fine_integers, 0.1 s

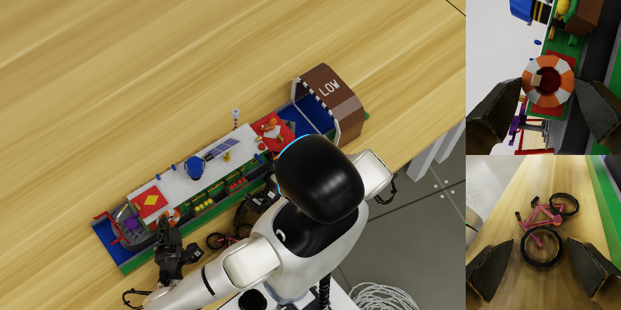R 157 13 12, -16 84 -52, 99 15 -6, 63. L 255 156 86, 83 -56 -3, -20 -25 -95, 55. Camera -308 417 1554, 37 -29 -88, -62 -79 0
15748,1280,1224,-14765,-16593,-7553,6277,25504,15619,8631,-12008,15729,-18229,5548

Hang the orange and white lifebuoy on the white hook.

15755,1312,1212,-14778,-16590,-7553,5951,25489,15625,8644,-12016,15733,-18234,4709
